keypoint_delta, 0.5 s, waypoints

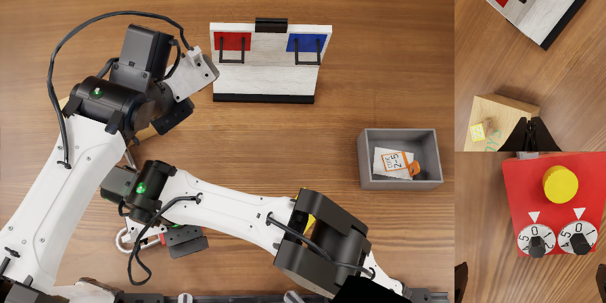R -83 831 150, 11 99 3, -30 0 95, 90. L -96 677 342, 19 84 51, 59 31 -74, 0. Camera 910, -1 94 33, 100 1 0

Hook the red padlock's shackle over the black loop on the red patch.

R464521510523497507503497509 L496477516497493513495492511
